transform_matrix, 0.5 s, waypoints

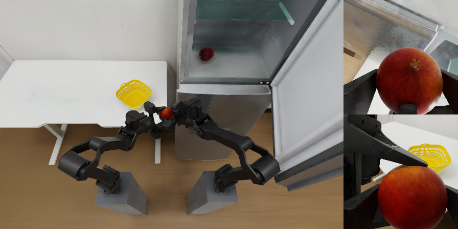R 301 9 253, 50 77 -40, 80 -58 -11, 66. L 301 12 248, 60 -78 -17, 43 14 89, 66. Camera -161 8 964, 54 -3 -84, -2 -100 3
right matrix: 0.319 0.804 0.502 0.301 0.262 -0.584 0.769 0.009 0.911 -0.114 -0.397 0.253; gripper: 0.066
left matrix: 0.670 0.431 0.604 0.301 0.613 0.138 -0.778 0.012 -0.419 0.892 -0.171 0.248; gripper: 0.066

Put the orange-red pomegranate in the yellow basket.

right matrix: 0.318 0.804 0.502 0.301 0.262 -0.584 0.769 0.008 0.911 -0.113 -0.397 0.252; gripper: 0.086
left matrix: 0.672 0.429 0.604 0.300 0.611 0.139 -0.779 0.012 -0.418 0.893 -0.169 0.248; gripper: 0.059
